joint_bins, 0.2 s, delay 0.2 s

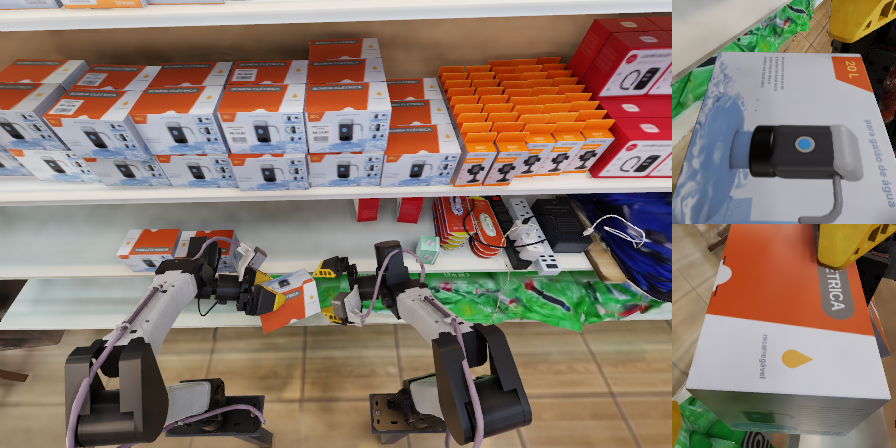R joints 12 76 33 -3 -70 -100, 226 -18 64, 2 97 -23, 56 18 81, 94. L joints 3 75 47 -53 65 38, 228 90 73, 12 -90 -42, -71 -37 60, 84. Camera -111 -55 748, 62 0 -78, -1 -100 -1

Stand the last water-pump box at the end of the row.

132 131 126 141 132 141 255 128 128 128 128 128 128 142
